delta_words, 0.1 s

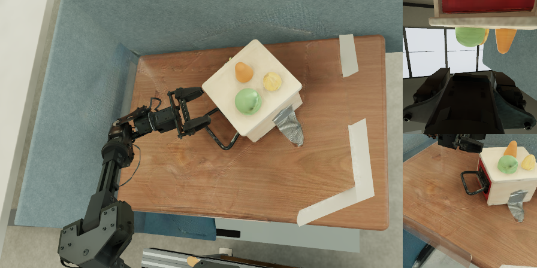R -236 621 241, 97 12 22, -22 3 97, 48. Camera 784, -34 90 27, 94 35 0

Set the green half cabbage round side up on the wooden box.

R left 7 up 7 tipaway 1 tipleft 1 open 1
